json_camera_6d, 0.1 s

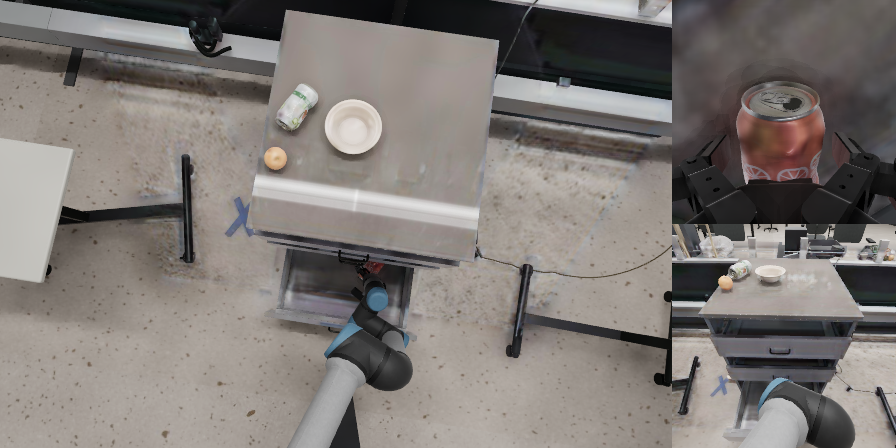R 137 200 1802, -4 -24 97, -76 -62 -18, 85. Camera 1137, 0 -14 -99
{"arm": {"position": [0.137, 0.200, 1.802], "rotation": [-0.649, 0.744, 0.158, -0.760, -0.624, -0.182], "gripper": 0.085}}

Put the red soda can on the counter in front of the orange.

{"arm": {"position": [0.138, 0.199, 1.806], "rotation": [-0.649, 0.744, 0.159, -0.760, -0.625, -0.179], "gripper": 0.085}}
